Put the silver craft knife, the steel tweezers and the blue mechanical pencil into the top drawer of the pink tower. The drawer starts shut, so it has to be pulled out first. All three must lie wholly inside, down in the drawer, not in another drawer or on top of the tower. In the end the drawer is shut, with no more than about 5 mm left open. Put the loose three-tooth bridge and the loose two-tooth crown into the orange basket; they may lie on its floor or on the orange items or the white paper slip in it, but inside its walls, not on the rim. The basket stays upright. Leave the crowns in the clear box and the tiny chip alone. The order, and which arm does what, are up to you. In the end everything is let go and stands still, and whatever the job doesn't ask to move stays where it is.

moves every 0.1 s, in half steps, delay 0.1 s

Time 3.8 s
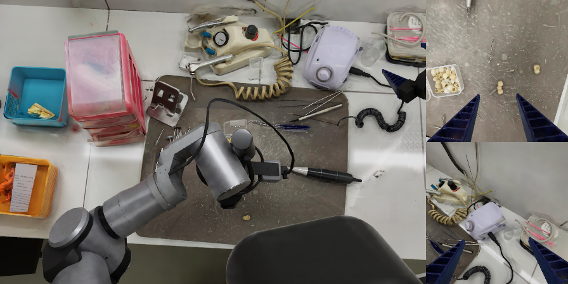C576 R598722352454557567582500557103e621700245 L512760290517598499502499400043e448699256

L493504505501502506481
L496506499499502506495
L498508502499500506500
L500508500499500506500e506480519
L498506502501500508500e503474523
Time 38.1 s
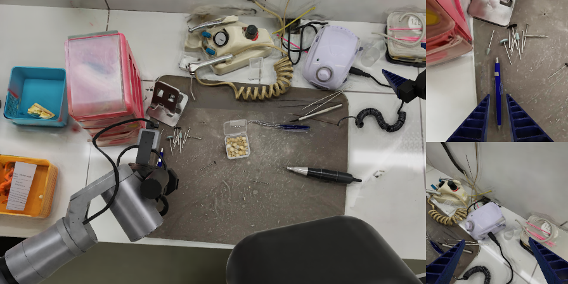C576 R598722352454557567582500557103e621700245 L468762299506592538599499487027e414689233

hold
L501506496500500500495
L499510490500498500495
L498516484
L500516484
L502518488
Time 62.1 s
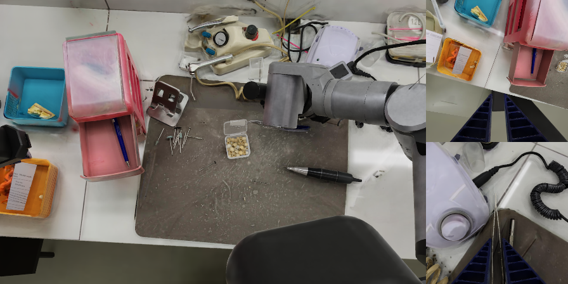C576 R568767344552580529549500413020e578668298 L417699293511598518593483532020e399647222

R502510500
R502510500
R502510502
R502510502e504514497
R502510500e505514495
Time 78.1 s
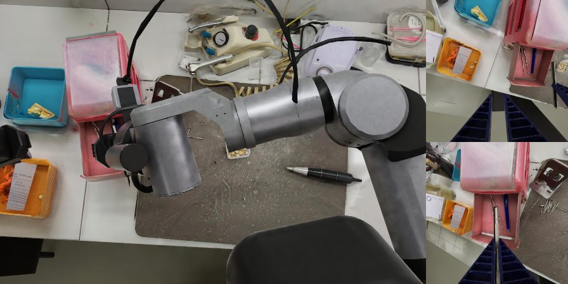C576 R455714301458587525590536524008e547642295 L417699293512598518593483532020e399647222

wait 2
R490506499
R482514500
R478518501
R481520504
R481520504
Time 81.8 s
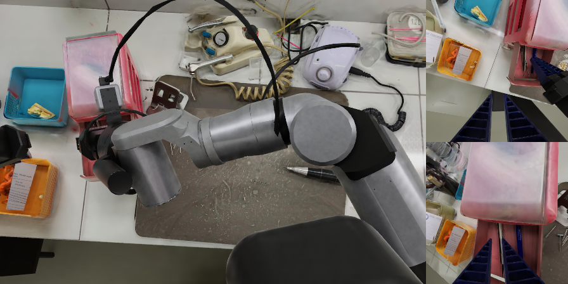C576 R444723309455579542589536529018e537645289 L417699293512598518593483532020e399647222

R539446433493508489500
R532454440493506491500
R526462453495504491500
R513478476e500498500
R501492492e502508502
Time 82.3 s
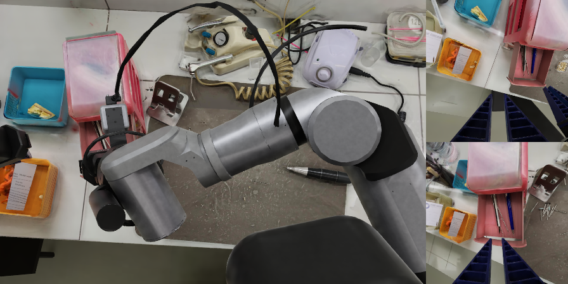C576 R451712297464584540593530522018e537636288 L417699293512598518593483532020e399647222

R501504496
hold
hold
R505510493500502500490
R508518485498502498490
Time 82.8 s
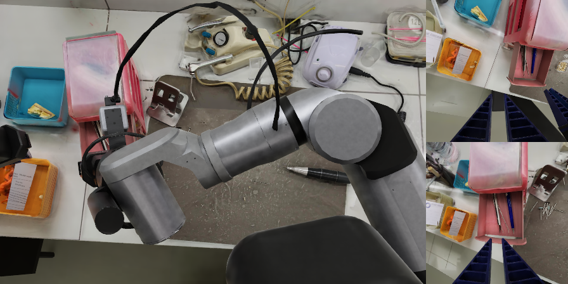C576 R451713296464584540593530521014e537637288 L417699293512598518593483532020e399647222

R511522481497502496495
R512522483497504496500
R514522484
R512522483499502496500e496522501
R512522483499502494500e494524499
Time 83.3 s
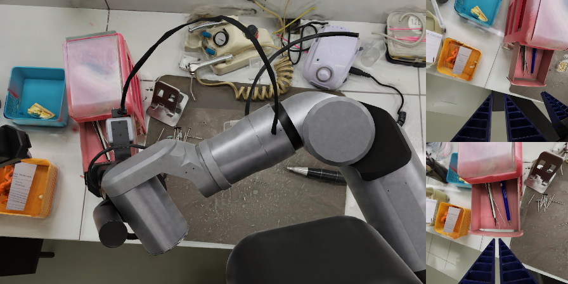C576 R454718292467586539594528518008e536638288 L417699293512598518593483532020e399647222

R509520481497502496500
R508520487498504498500
R510522487499504496500
R509526489
R507528495
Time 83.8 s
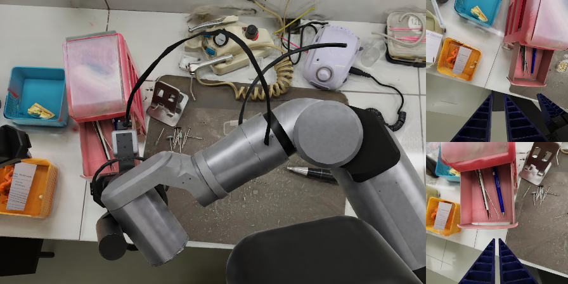C576 R456724288471588538596525516008e535643288 L417699293512598518593483532020e399647222

R504530501
R502530498
R501526506
R498524512
R497516522
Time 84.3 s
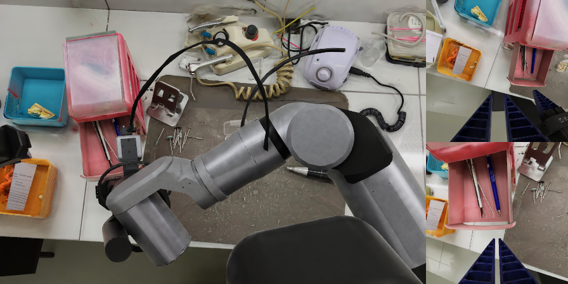C576 R457730288471588538596525516008e534646288 L417699293512598518593483532020e399647222

R497510526
R496502530
R498500532
R498500532
R498502532
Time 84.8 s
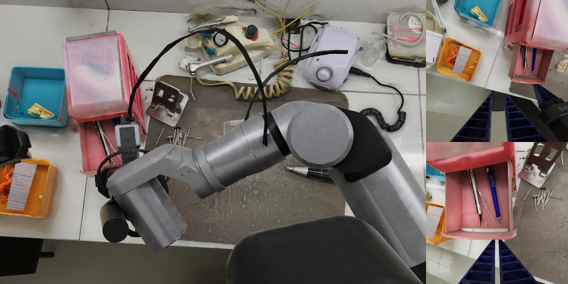C576 R455731295471588538596525516008e535647288 L417699293512598518593483532020e399647222

R498502532
R498500534
R498500532
R498500532
R496500532
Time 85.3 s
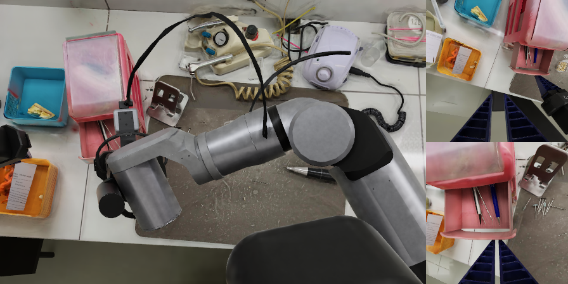C576 R455731301471588538596524516008e536648289 L417699293512598518593483532020e399647222

R496500534
R496500532
R496500528e498494498
R496500528e496494497
R496498534
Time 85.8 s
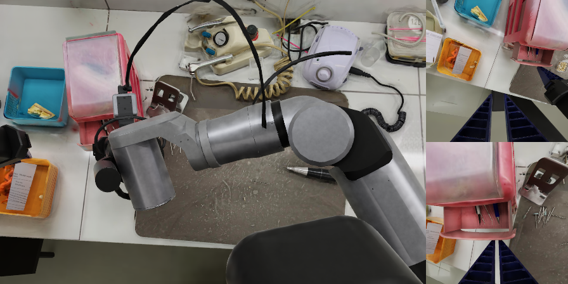C576 R454732308471588538596525516008e536649289 L417699293512598518593483532020e399647222

R496498532
R496500530
R496500528
R495500524
R496500518
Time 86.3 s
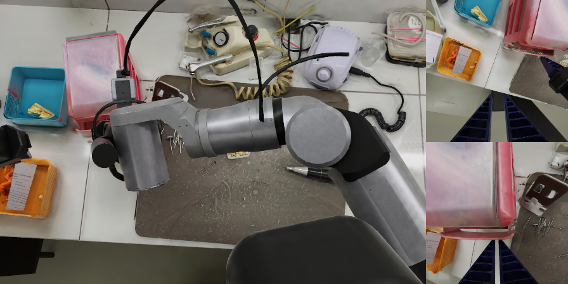C576 R453731316471588539596524516008e535649288 L417699293512598518593483532020e399647222

R496500514
R498500514
R498500514
R496498514
R497498510
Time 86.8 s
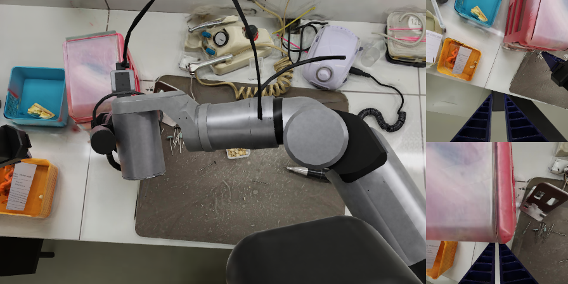C576 R452731319472588539596524516008e534650288 L417699293512598518593483532020e399647222

R497500508
R499500510
R499498510
R499498508
R499498506
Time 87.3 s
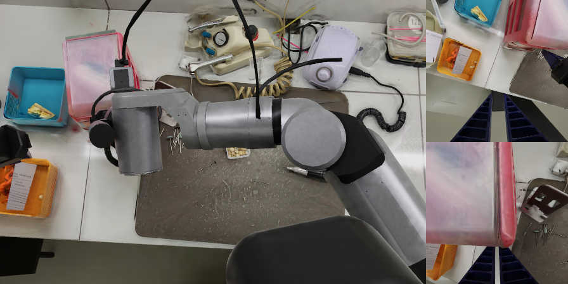C576 R452732320471588538596524516008e534651288 L417699293512598518593483532020e399647222

R499498506
R501498506
R501498506
R501498506
R499498504
R499498504
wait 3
R502486484504502501536
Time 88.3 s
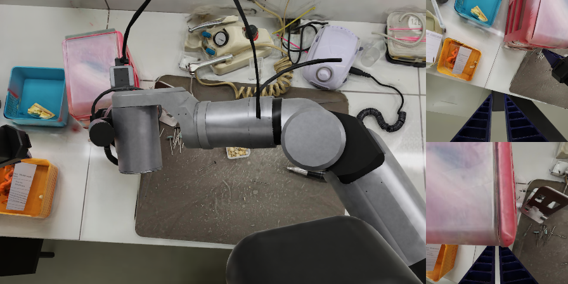C576 R452731321471588538596524516008e534649288 L417699293512598518593483532020e399647222

R506472471512504502536
R509458445518502500523
R511452429522502501506
R508458437520500501500
R509470449516498500500
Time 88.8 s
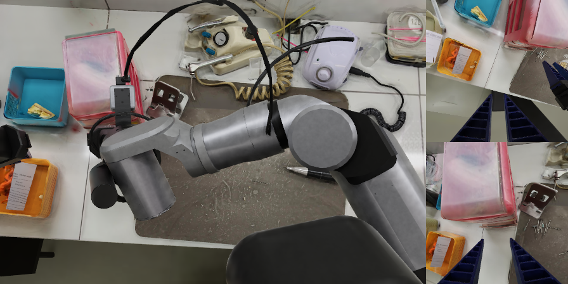C576 R453720310471580553596526514044e534642287 L417699293512598518593483532020e399647222

R506486471508500499500
R504500484e498508500
R503504494e500512502
R503506492
R503504494
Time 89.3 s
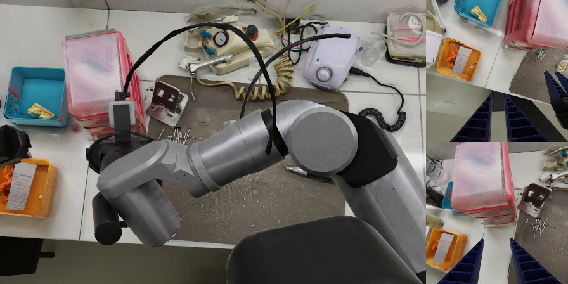C576 R454718307471577557596525515044e533640286 L417699293512598518593483532020e399647222

R503504494
R501502496
R501502496
hold
hold
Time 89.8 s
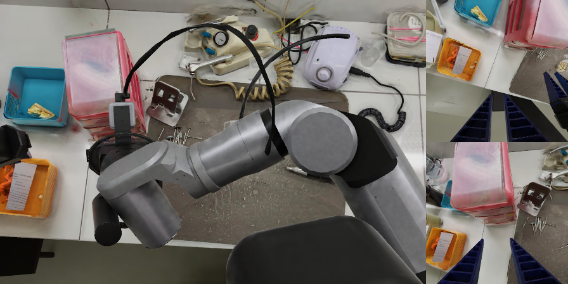C576 R454719307471578556596525515044e533640286 L417699293512598518593483532020e399647222

hold
hold
hold
hold
hold
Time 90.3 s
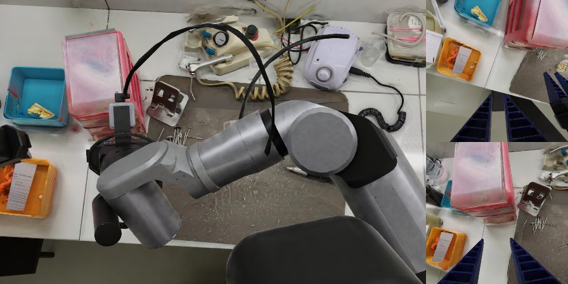C576 R454719306471578556596525515044e533640286 L417699293512598518593483532020e399647222

hold
hold
hold
hold
hold
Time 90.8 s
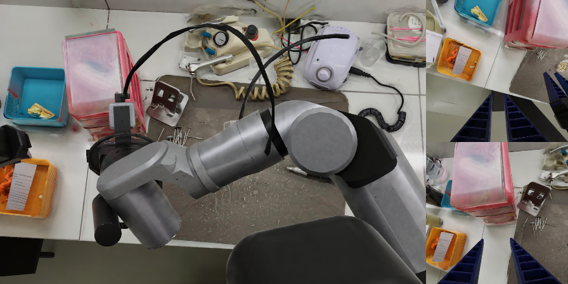C576 R454719306471578556596525515044e533640286 L417699293512598518593483532020e399647222

done
